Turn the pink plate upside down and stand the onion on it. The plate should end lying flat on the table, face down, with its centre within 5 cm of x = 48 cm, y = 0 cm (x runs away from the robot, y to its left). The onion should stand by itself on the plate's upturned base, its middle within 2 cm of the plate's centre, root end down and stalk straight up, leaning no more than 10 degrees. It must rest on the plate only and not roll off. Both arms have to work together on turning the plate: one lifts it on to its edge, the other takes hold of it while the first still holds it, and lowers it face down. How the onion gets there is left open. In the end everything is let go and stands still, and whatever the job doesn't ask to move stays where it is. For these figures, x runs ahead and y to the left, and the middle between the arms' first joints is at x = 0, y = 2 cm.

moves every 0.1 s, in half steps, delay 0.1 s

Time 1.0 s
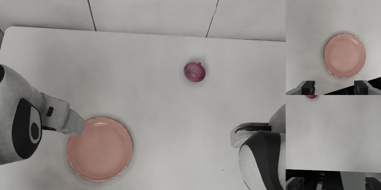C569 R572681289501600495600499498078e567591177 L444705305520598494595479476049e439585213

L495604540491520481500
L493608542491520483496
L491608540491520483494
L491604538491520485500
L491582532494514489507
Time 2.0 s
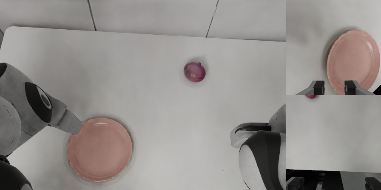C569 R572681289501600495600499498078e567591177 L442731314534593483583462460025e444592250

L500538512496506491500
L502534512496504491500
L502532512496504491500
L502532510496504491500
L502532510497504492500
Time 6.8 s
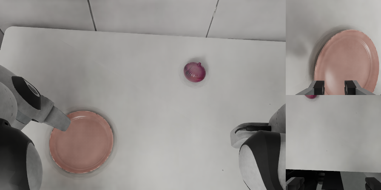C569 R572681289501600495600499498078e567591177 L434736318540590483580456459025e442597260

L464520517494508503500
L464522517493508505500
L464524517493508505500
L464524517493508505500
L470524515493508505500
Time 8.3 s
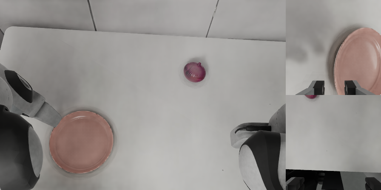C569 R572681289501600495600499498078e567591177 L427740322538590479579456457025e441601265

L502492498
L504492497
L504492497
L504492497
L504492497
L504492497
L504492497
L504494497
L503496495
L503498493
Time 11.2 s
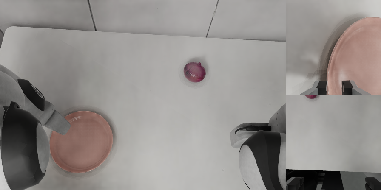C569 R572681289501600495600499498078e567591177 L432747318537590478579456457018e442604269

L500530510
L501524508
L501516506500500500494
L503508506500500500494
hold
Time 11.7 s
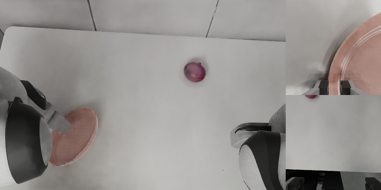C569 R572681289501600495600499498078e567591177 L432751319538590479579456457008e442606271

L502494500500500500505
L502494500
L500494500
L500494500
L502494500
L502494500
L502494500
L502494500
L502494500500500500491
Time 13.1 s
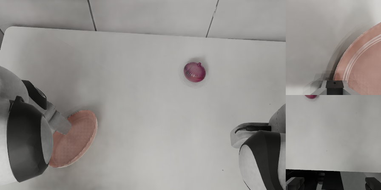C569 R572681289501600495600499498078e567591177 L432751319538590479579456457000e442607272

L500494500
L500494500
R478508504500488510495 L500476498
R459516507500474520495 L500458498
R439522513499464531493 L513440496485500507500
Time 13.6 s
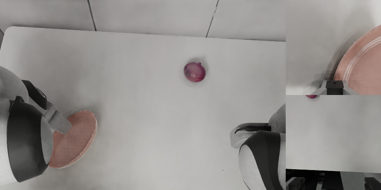C569 R570681289499600495600501503069e568591178 L432751319538590479579456457000e443606271

R430530517498458537500 L525426491468498514500
R428536519496458537495 L540426487455498520500
R428538519496458537495 L549432487450498525500
R429538521496458537500 L554444486448500526500
R429534525496456537500 L556454484446500528500
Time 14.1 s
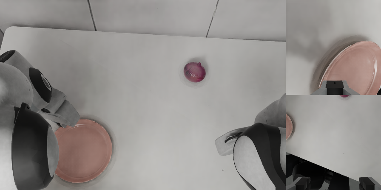C569 R557685290479597491593523529062e574589184 L441741318533585460583454469000e447604268

R430532527496456535494 L554460484446500530500
R430530529496456535494 L552466487445500532500
R430532529496458535492 L553474489445502532500
R430532529496458535500 L553478491443504533500
R432532526496458535495 L555482490443504535500
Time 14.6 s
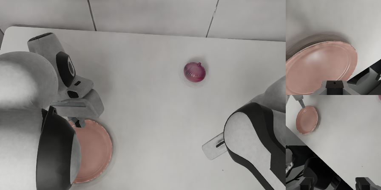C569 R544690293461590482574542552053e576586197 L457734315525571435588455485000e454607271

R431532524494456536495 L555482492443504535500
R431532524494456536495 L554480494444504536500
R429532525494456536500 L550478495444506536500
R430532527496456535494 L546480498445506536500
R430532527496456535500 L544484498445506536500
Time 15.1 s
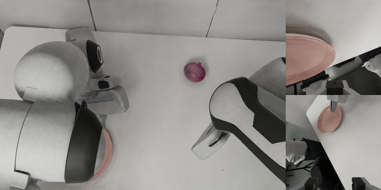C569 R532694294449580468546557568039e573585212 L472730312517548414594465499000e460616278

R449526523496470525500 L523490502461506529500
R453526523496472523500 L519492505464506529500
R457522520496474523500 L515490503466504526500
R456518518496474525500 L517484503466504526500
R466516516497482519500 L511486506476502523500
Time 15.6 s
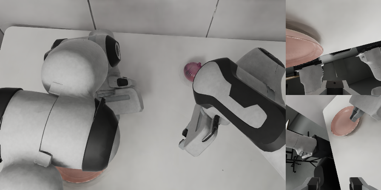C569 R523698297445571456523563574037e567586225 L479730310511528405597475504000e464627284

R470516515499484514493 L510490508479502520500
R472514513499486514493 L505490507479502520500
R472512511499486514500 L503488506479502520500
R472512511499486514500 L503490506481502518500
R472514511499488514500 L503492508481502518500
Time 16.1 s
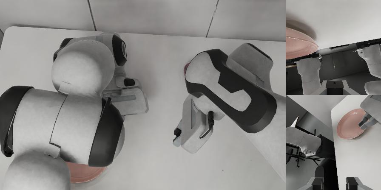C569 R520699298444567451511564576029e563588231 L481730310509518402598481506000e466633287

R472514511499488514500 L505492507481500518500
R472514511498488513500 L503490508483500519500
R477512508497492509500 L499490508487502517500
R481510507497494507500 L495486509490502514500
R485508507497498507500 L494484509494502513500
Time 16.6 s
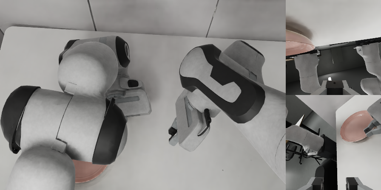C569 R517700299445565448504565576029e561589235 L483731310509511401598484507000e467637289

R489506506 L492482510496502513500
R489506506 L491482508496502513500
R491506504 L491486508496502511500
R493506505 L491492506497502509500
R494506503 L490496502
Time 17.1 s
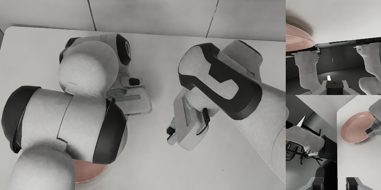C569 R516701299443563447502566575029e560590236 L483729311509509401599489508000e466638289

R496504503 L492502499
L494502499
L496502499
L496502499
hold
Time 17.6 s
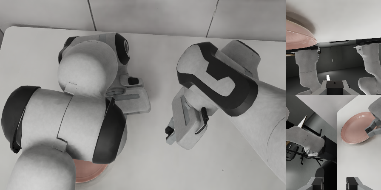C569 R515701299443562446502566575029e560591237 L482729311509509401599490508000e466638290

hold
hold
hold
hold
hold
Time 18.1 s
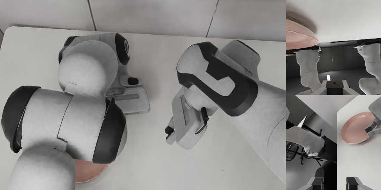C569 R515701299443562446502566575029e560591237 L482729311508509401599490507000e466638289

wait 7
L478494500515500491514
L455490500530500485508
L437482499545500482510
L428468493551498479500
L425456487553498478507
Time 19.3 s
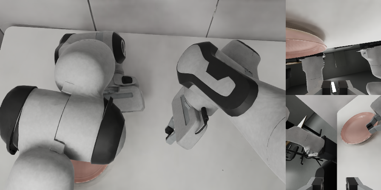C569 R515701299443562447502566575029e560590237 L475731314506524403598481501009e465632287

L425452481555496476507
L427456476555496476511
L428462472553496476508
L430470470553496476510
L432478472553496478506
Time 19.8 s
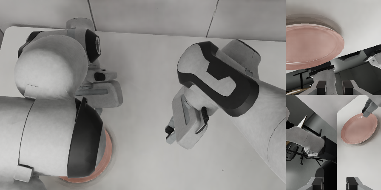C569 R516701300443562447502566575029e560590237 L460725316511553416594467492021e458614277

L432492473553496478506
L432504473553498478500
L432518473553498478500
L433528475553498478500
L435532477553496476500
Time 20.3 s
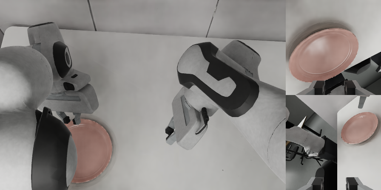C569 R516701299443562447502566575029e560590237 L445728316518575437588459477025e450603267

L437532479552494474500
L446530481550490475500
L454524482545488478500
L465516484537488481500
L483504487526488487500
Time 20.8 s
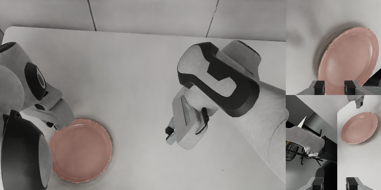C569 R516701299443562447502566575029e560590237 L432736315528587459582456463025e444600264

L490502490523488490500
L494500491523490490500
L496500491523490490500
L494500489519488491500
L494500489519488491500
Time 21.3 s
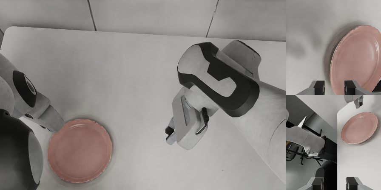C569 R516701299443562447502566575029e560590237 L428739315533589468579456457025e441600263

L496500489517488491500
L496500489517488491500
L498500488515486493500
L502498489511486496500
L506496489509486496500
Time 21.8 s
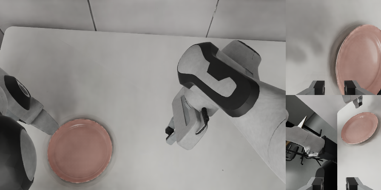C569 R516701299443562447502566575029e560590237 L425740315536590474577456454025e439600263

L510494490508488497500
L510494490506488497500
L510494490506488499500
L510494490506488499500
L508492490504490499500
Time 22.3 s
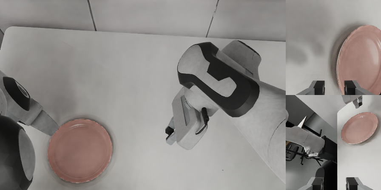C569 R516701299443562447502566575029e560590237 L426740315537590476578456455025e439599263

L506490491504492499500
L503490495
L502494498
hold
hold
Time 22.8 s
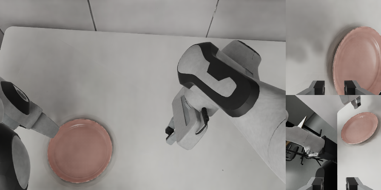C569 R516701299443562447502566575029e560590237 L426738313538590480579457457025e438598260

L501506504
L499506504
L499506504
L498506502
L498506502
L498506502
L498506502
L498506502
L498506502
L498506502
L499504504
L499502504
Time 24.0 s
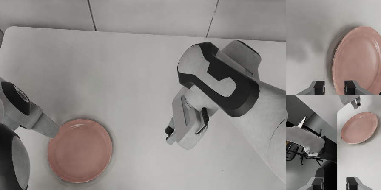C569 R516701299443562447502566575029e560590237 L426739313538590479579457457025e438598260

L499500506
L501500504
hold
hold
hold
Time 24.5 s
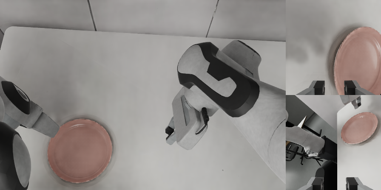C569 R516701299443562447502566575029e560590237 L426739314538590479579457457025e438599262

hold
L510516498
L516532497
L520542496
L513538496
L509536496
L506528497
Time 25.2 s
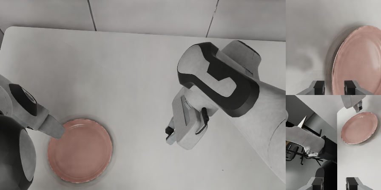C569 R516701299443562447502566575029e560590237 L430745313538590478580456459025e439601265

L504522497
L504520497
L504518497
L504516497504504497496
L504516497
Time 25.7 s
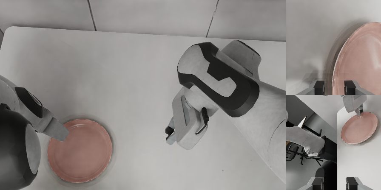C569 R516701299443562447502566575029e560590237 L431749312538590478580456459025e440603267

L500514500504504499495
L498510500
L496506501
L496504501
L496502503
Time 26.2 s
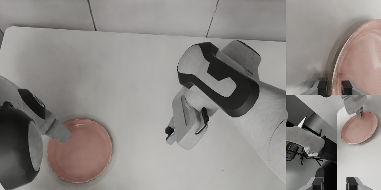C569 R516701299443562447502566575029e560590237 L432750312538590478580456459017e440604269

L496502503
L496502501
hold
hold
L498500498500500498495
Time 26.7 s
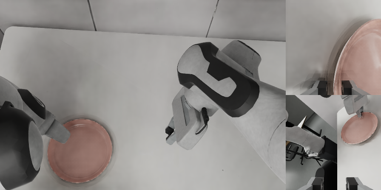C569 R516701299443562447502566575029e560590237 L432751312538590479579457457017e440604269

L500500498500498498495
L500500500
hold
hold
hold
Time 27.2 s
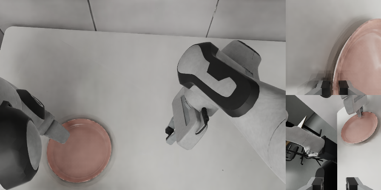C569 R516701299443562447502566575029e560590237 L431751312539590479579456457010e439604269

hold
hold
hold
hold
hold
hold
L500498500500500500490
L500498500500500500490
L500500500500500500494
L500500498500500502494
L498500498500500502494
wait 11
L500486498
L500472498
L500454498
L500436498
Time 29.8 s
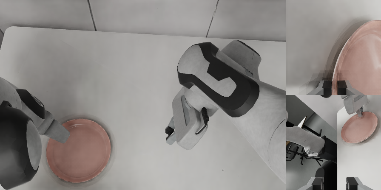C569 R516701299443562447502566575029e560590237 L431750313539590480579456457007e439603268

L501438496
L506448491
L507460484
L507472482494502499494
L507476482494504499494
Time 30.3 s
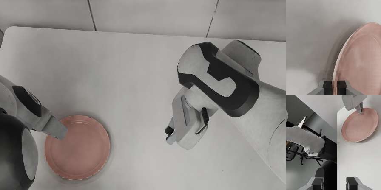C569 R516701299443562447502566575029e560590237 L431745314538591482580458457006e439601264

L505478485494504499494
L506480489
L505482493
L503488495
L500494498
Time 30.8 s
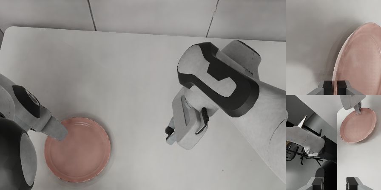C569 R516701299443562447502566575029e560590237 L432742312538590479579457457006e440599263

hold
L498504500
L498506502
L498506502
L498504502
L498504502
L498504502
L498504502
L498504502
L498504502
L498504502
L498504502
L498504502
L498504502
L498504502
L509500503489498504494
L519494503477498510494
L531486505468498514494
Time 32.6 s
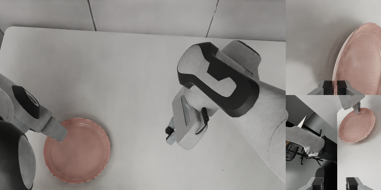C569 R516701299443562447502566575029e560590237 L432742311536590475580456459006e440599262

L540480507464498515494
L546480508464498517494
L548480508464498517494
L550484505462498517494
L552484505462498517494
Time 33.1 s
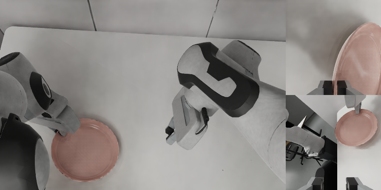C569 R516701299443562447502566575029e560590237 L440737311528584454585456471006e445600264

L554486507462498517494
L556488506462498517494
L560488508462500517494
L564488507462500517494
L567488508462500517494
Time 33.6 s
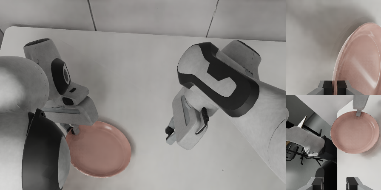C569 R516701299443562447502566575029e560590237 L451734310520573434590460483006e451604268

L568488508462500517494
L568490508462500515494
L568490508462500515494
L568490508462500515494
L568490508462500515494
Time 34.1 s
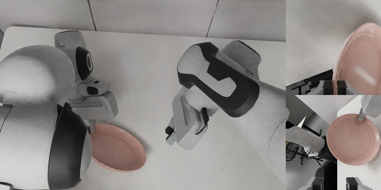C569 R516701299443562447502566575029e560590237 L462731310513556418595468494006e456611275

L568492508462500515494
L568494508462498513494
L567496510462498513494
L563498511463496511494
L553500511472496505494
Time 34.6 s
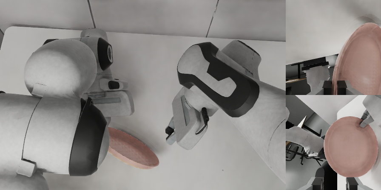C569 R516701299443562447502566575029e560590237 L472729309506535407598480499006e461621282

L550502509476494502494
L548500510478492502494
L548496508478492502494
L546496508482492499494
L546498508482492499494
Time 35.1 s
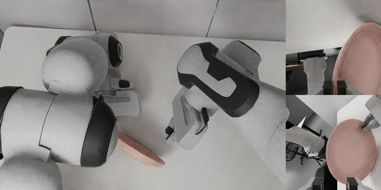C569 R516701299443562447502566575029e560590237 L476729309504522402599487501006e463630287

L546498506480492502494
L546498506478492502494
L542500507482492499494
L538500507489492496494
L532498509493492493494
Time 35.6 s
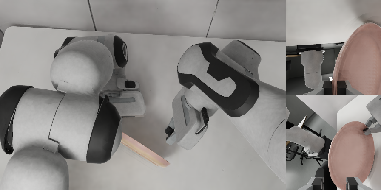C569 R516701299443562447502566575029e560590237 L479730309504511401600493503006e464636289

L530494509497492492494
L530494507499492492494
L528494507499492492494
L521494504499494494494
L513496504
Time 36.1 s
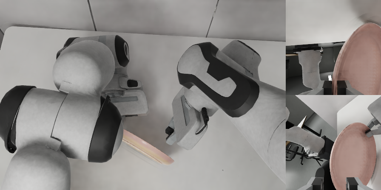C569 R516701299443562447502566575029e560590237 L481730310506510401599490505006e465637290

L506498501
hold
hold
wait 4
R485514484502502498500 L500504500
R468528469502506498500 L500510500
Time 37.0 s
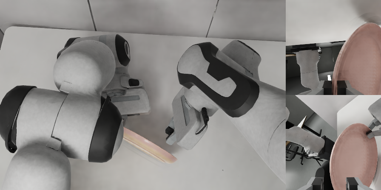C569 R515701299443563447502566575029e560590237 L482730310507509401599490506006e465638290

R460534460502504500496 L500512500
R456534459 L500514500
R464524470501506504494 L500512502
R474514480501506506500 L500508502
R482506491499506506500 L500506502
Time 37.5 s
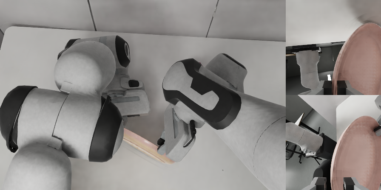C569 R510708293446565447504565576022e558590236 L482731310507508401599490506006e465639290

R487502496499506508500 L500504502
R490498500499506508492 L500504502
R490498502501506508492 L500504502
R490498502501506508500 L500504502
R490498502501506508500 L500504500
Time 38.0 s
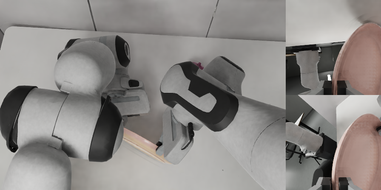C569 R509708292445565447504565576012e558590236 L482731310507509401599490507006e465639290

R494500499501504506500 L500504500
L500504500
L500504500
L500504500
L500504500
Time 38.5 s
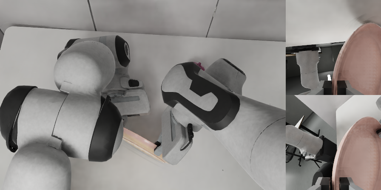C569 R508708292442564449504565576012e558590236 L482731310508509401599490507006e464639290

hold
hold
hold
R500498500500500500488
R500498500500500500488
R500498500500500500495
